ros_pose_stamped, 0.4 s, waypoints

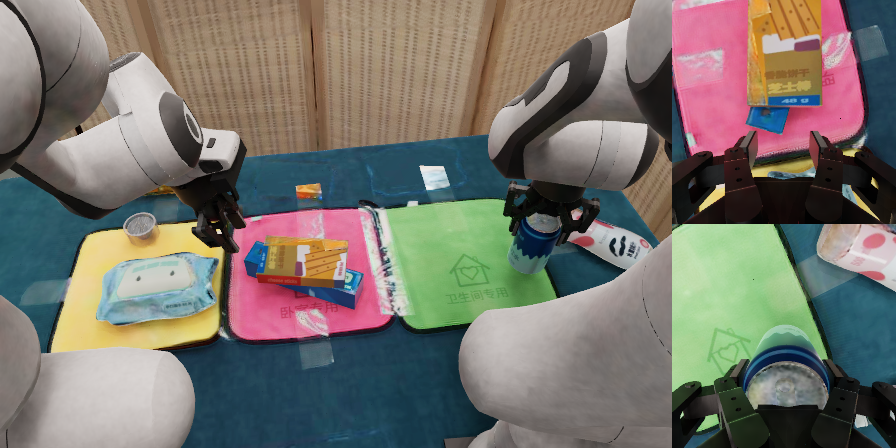R 348 -368 120, 0 0 -100, -38 -92 0, 63. L 382 146 125, -5 -29 -96, -99 16 0, 47. Camera -183 -1 771, 66 -3 -75, -7 -100 -2
right_pose: {position: {x: 0.3481, y: -0.3678, z: 0.1203}, orientation: {x: -0.981, y: 0.195, z: 0.001, w: 0.002}}
right_gripper: {position: 0.0629}
left_pose: {position: {x: 0.3825, y: 0.1457, z: 0.1254}, orientation: {x: 0.641, y: -0.753, z: 0.096, w: 0.114}}
left_gripper: {position: 0.0467}

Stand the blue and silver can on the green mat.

right_pose: {position: {x: 0.3536, y: -0.3597, z: 0.1015}, orientation: {x: -0.981, y: 0.195, z: 0.001, w: 0.002}}
right_gripper: {position: 0.0232}
left_pose: {position: {x: 0.3822, y: 0.1461, z: 0.1256}, orientation: {x: 0.641, y: -0.753, z: 0.095, w: 0.114}}
left_gripper: {position: 0.0470}
